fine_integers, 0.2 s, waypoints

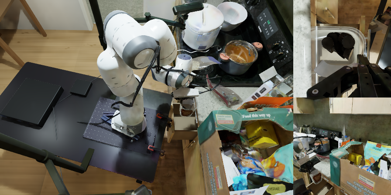R 254 192 536, 16 -22 -96, -96 -24 -10, 1. Camera 161 -354 1513, -12 47 -88, 97 24 0
25428,19236,53601,23883,-18822,3976,147

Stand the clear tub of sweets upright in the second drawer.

25515,20306,48953,23775,-18974,3534,0
